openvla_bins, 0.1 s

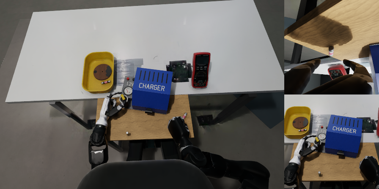R 181 129 822, 44 -30 84, -83 -50 26, 42, tips -6 82 170, -6 145 178, -16 96 119, -34 97 119, -51 98 109. L -94 14 843, 88 -47 9, -46 -81 37, 44, tips -14 87 171, -15 153 177, 1 103 122, 22 107 121, 38 109 117. Camera 853, -5 -40 -91

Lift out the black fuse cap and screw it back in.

129 128 130 128 128 128 130 128 128 128 128 128 128 128 128 128 128 128 128 128 128 128 128 128 128 128 129 129 135 128 128 128 128 128 128 128 128 128 128 128 128 128 128 128
